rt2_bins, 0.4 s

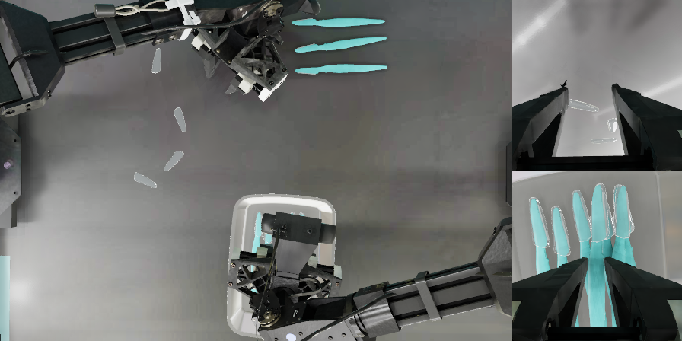R -121 -37 37, 34 -6 -94, -16 -99 0, 9. L 136 62 45, -30 28 -91, -67 -74 -1, 32. Camera -12 -9 870, 1 2 -100, 1 -100 -2

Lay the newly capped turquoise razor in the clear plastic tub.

0 128 128 126 128 128 128 163 137 127 128 129 127 68 130
